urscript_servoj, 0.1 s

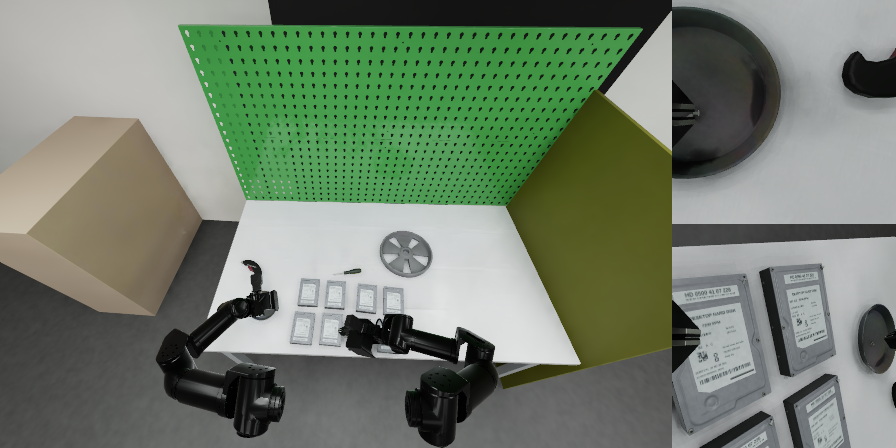R joints -40 -49 85 -123 -45 33 -1, 298 8 78, 22 70 -68, 96 -29 1, 0. L joints -22 73 -49 -101 116 32 48, 421 384 54, 32 7 -95, 23 -97 0, 3. Camera -51 15 1299, 62 3 -79, 4 -100 0
servoj([-0.7036, -0.8626, 1.4751, -2.1518, -0.7925, 0.5804, -0.0174]) # right
rq_move(255) # right
servoj([-0.3899, 1.2656, -0.8548, -1.7645, 2.0202, 0.5512, 0.8333]) # left
rq_move(247) # left

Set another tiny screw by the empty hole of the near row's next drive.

servoj([-0.3746, 1.2906, -0.8508, -1.7970, 2.0286, 0.5392, 0.8384]) # left
rq_move(255) # left
